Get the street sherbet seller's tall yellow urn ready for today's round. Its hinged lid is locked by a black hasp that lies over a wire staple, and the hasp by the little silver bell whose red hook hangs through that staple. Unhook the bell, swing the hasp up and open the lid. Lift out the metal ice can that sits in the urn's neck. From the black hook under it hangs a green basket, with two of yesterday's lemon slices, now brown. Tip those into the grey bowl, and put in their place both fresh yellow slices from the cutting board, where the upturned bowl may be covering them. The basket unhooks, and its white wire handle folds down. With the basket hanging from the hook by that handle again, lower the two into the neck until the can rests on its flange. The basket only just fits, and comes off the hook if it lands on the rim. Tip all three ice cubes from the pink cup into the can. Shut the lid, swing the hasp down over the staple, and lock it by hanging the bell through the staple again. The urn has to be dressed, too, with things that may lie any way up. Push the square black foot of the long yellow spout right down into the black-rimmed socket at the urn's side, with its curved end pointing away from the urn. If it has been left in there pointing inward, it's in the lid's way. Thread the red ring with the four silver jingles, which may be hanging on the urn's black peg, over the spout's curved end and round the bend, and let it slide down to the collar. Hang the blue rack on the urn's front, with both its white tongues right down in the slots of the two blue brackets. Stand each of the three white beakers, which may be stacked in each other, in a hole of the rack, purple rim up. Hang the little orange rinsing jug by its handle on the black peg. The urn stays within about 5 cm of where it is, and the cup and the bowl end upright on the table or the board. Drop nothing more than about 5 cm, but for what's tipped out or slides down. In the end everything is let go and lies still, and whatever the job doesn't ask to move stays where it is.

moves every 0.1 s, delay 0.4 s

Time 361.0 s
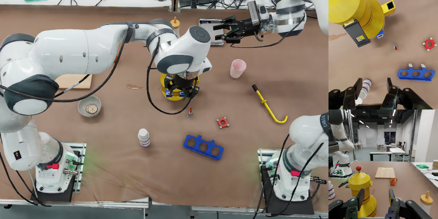C564 R553707446402519495495500600051e643625353 L513725376486599496594512467052e414627339

R502503498 L503496524499487497500
R502503498 L504497520499488498500
R502503498 L504498517499489498500
R501503498 L504499517499490498500
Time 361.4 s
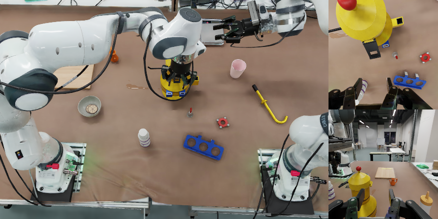C564 R553707446402519495495499600051e643625353 L512721387493599492598506483052e412627341

R501503499 L503500517500491498500
R500502499 L503501516500492499500
R500502499 L504501514500492499500
L504501513500492499500
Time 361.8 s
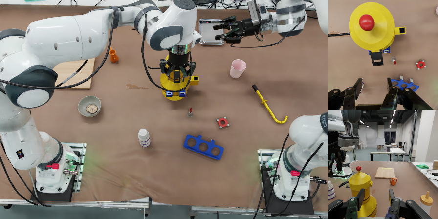C564 R553707446402519495495500600051e643625353 L512718392497599490600503493052e411626342

L504502513500492499500
L504502512500493499500
L504504510500495500500
L505505508500496500500
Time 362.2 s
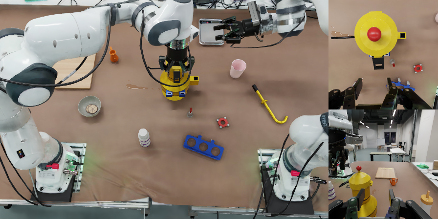C564 R553707446402519495495500600051e643625353 L512716396499599489600501499052e410626343

L505505506500496500500
L505506505500497500500
L505506505500497501500
L505506505
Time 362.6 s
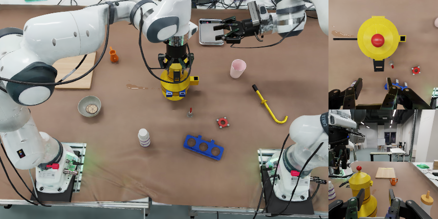C564 R553707446402519495495500600051e643625353 L512715398501599488600500503052e410626344

L504506505
L504507505500497501500
L504507505500497501500
L504507505500497501500
L504507505
L504507505
L504507504
L505506504
L505505503
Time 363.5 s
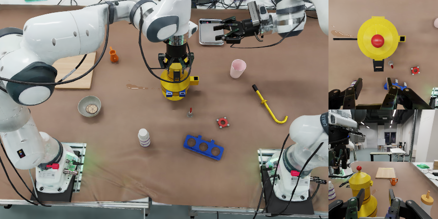C564 R553708446402519495495500600051e644625354 L512715398501599488600499504052e410626344

L505503502
L504502502
L504502502
L504502501
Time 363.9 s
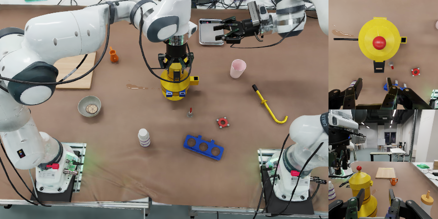C564 R553708446402519495495500600051e644625354 L512716399501599488600500506052e411627344

L504502501
L503502501
L503502501
L503502501
L503502500
L503501500
L504513498503501501500
L504522496505502502500
L504527496506503502500
L500529496506503503500
L496526498505503503500
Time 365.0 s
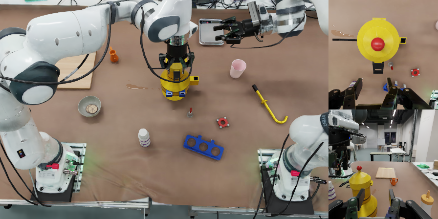C564 R553708446402519495495500600051e644625354 L512717399501599488600500506052e412627345

L494521499505502503500
L493515501505502502500
L493512501504501502500
L494511501504501502500
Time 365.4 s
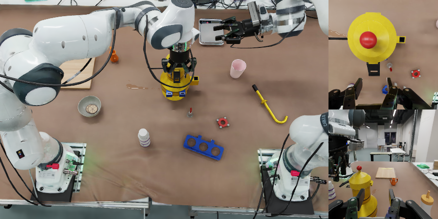C564 R553708446402519495495500600051e644625354 L515723398500600490600500505052e413628345

L494512501504501502500
L494513501504501502500
L494514500504502502500
L494512500504502502500
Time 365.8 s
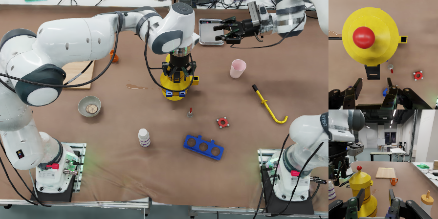C564 R553708446402519495495500600051e644625354 L515727397500600491600501504052e414629345

L495509500503502502500
L495505501503502501500
L495504501503501501500
L495503501503502501500
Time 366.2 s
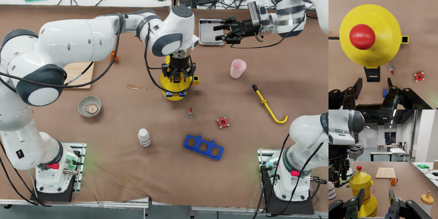C564 R553708446402519495495500600051e644625354 L515730397500600492600501504052e415629345

L494503501503502501500
L494503501503502501500
L494503501503502501500
L494503500503502502500
L494503500503502502500
L495502500503501501500
L495501500
L495501500
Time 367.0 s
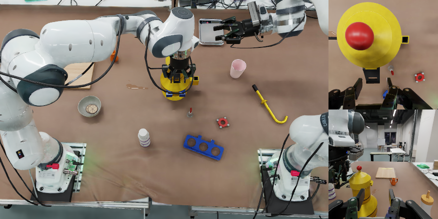C564 R553708446402519495495500600051e644625354 L515731397500600492600501504052e415629345

L495501499
L495500499
L495500499
L495499499
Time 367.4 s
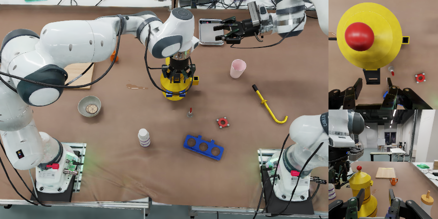C564 R553708446402519495495500600051e644625354 L515732398500600493600501504052e415629345

L495499499
L495499499
L496498498
L496498498
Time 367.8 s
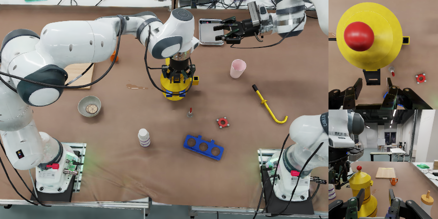C564 R553708446402519495495500600051e644625354 L514732398499600493600501504052e415629345

L496497498
L496497498
L496497498
L496497498
L497497498
L497498498500500500460
L498499499500500500460
L499500500500500500460
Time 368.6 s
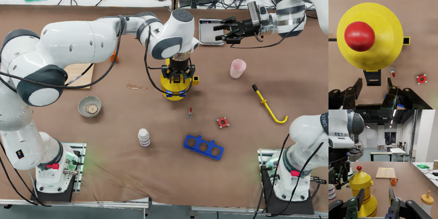C564 R553708446402519495495500600051e644625354 L514732398499600494600501503052e415629345

L500500501500500500467
L500500501500500500470
L500500501500500500470
L500500501500500500470
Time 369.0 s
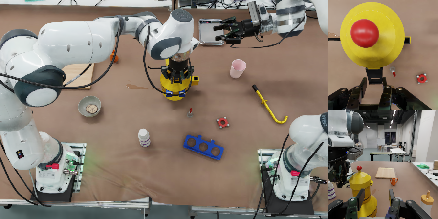C564 R553708446402519495495500600051e644625354 L513732397499600495600501503032e414629344

L500500501
L500501501
L500500501
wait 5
L500504502504500501490
L500508503509501501490
L499511504513501501490
L499512504515501501490
L499513504515501501490
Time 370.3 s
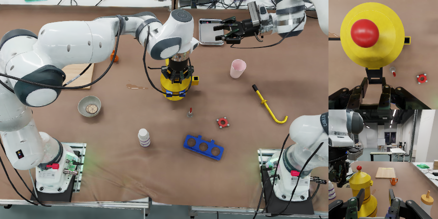C564 R553708446402519495495500600051e644625354 L513732397499600495600501503030e414628344

L499513505514501501490
L499512505514501501490
L499512505514501501490
L499512505514501501490
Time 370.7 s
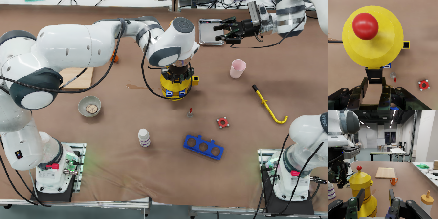C564 R553708446402519495495500600051e644625354 L513733398498600508600502504030e413627342

L499512505514501501490
L499511506514501501490
L499511506514501501490
L499511506513501501490
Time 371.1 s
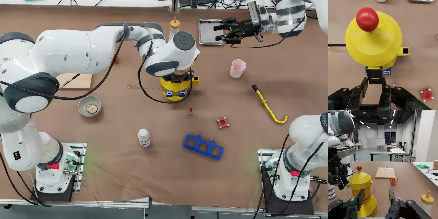C564 R553708446402519495495500600051e644625354 L513734400497597523600502504030e412626339

L499510506513502501490
L499510506513502501490
L499510506514502502490
L499510506514501502490
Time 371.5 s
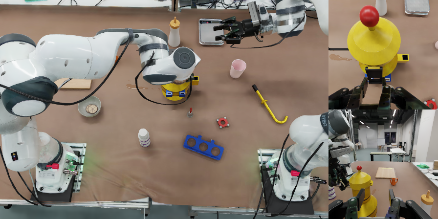C564 R553708446402519495495500600051e644625354 L513736401497592539600501504030e412626337

L499509507514501502490
L499509507514501502490
L499509507514500502490
L499508507514500503490
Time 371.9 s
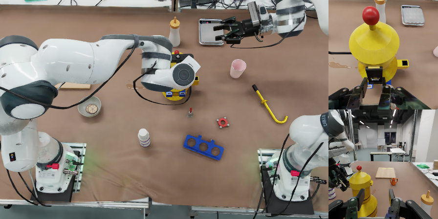C564 R553708446402519495495500600051e644625354 L513737403498585552600501503030e413626335

L499507508514500503490
L499506508514499503490
L499505508515499503490
L499503508515499503490
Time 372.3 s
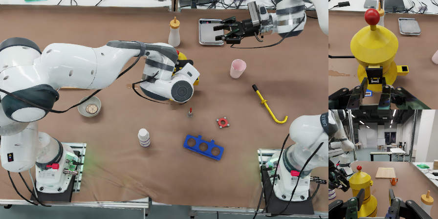C564 R553708446402519495495500600051e644625353 L513737404499576565600500502030e414626334

L499502509516499503490
L499502507511499503490
L499501505507499503490
L499501504504499503490
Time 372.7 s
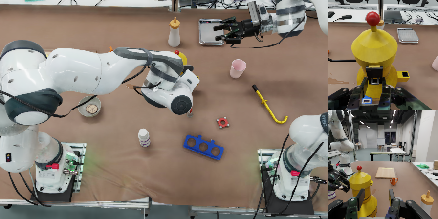C564 R553708446402519495495500600051e643625353 L513737406499566575600500502030e416627332

L499501503503499503490
L499501503503499503490
L499501503503499503490
L499501503503499503490
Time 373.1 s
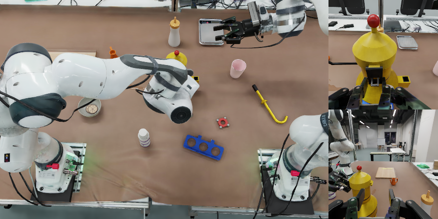C564 R553708446402519495495500600051e643625353 L513738407499559581600500502030e419629331

L499501503503499503490
L499501503502499503520
L499501503502499502520
L499501503501499502520
L501501503500500501513
L503501503
L503501503
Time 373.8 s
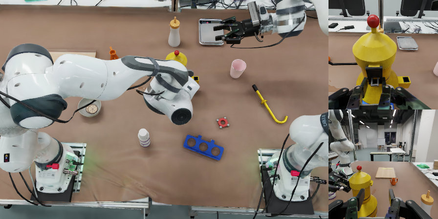C564 R553708446402519495495500600051e643625353 L513738407498557582600501502034e419629331

L503500503
L503500503
L503500503
L503500503
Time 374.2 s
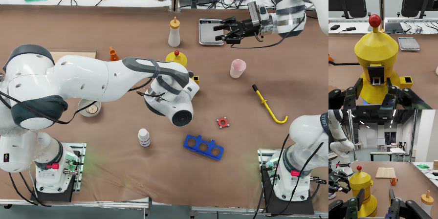C564 R553708446402519495495500600051e643625353 L512738407496556583600502503050e420629330

L504500503
L504500503
L504501502
L504501502
L504501502
L504501502
L504501502
L505501501
L504501501
L503501501
L503501501
L502501501
L502501501
L502501501
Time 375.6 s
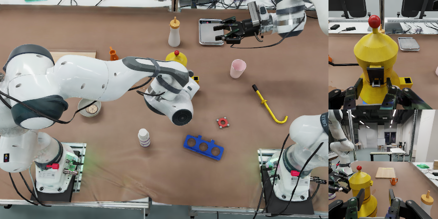C564 R553708446402519495495500600051e643625353 L512738408497556583600502503050e420629330

L502501501
L502501501
L502501501
hold
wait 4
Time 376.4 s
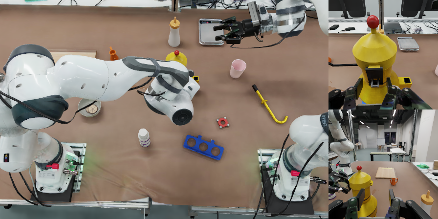C564 R553708446402519495495500600051e643625353 L513737408497556583600502502050e420629330

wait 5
L501491484
L502481470
L506489460498499500500
L508497455498499500500
L505501463498499500500
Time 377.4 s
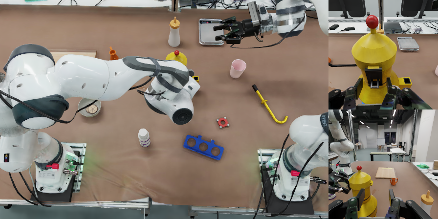C564 R553708446402519495495500600051e643625353 L513738408497556582600502502050e420629330

L505513469497499500500
L507524475497499500500
L509530478497499500500
L514537477496499500500
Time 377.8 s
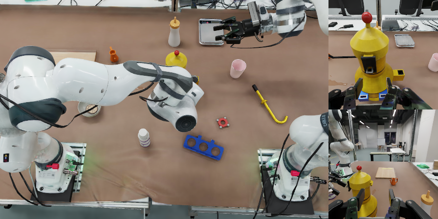C564 R553708446402519495495500600051e643625353 L517737398499559581600501501050e420629329

L517540476496499499500
L518538476496498498500
L519538476496498497500
L518537476496498497500
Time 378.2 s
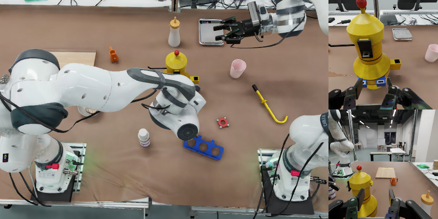C564 R553708446402519495495500600051e643625353 L519743390499562579600503499050e422631327

L517534477496499497500
L512524482498498498500
L510520485498498498500
L509516486499498498500
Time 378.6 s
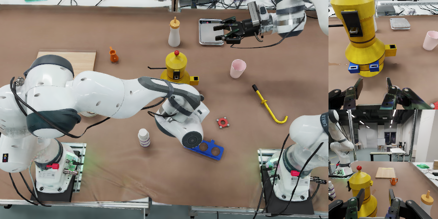C564 R553708446402519495495500600051e643625353 L524755384500566575600503497050e429636327

L508515487499498498500
L506513488499498498500
L505512489499497498500
L504510490499497498500
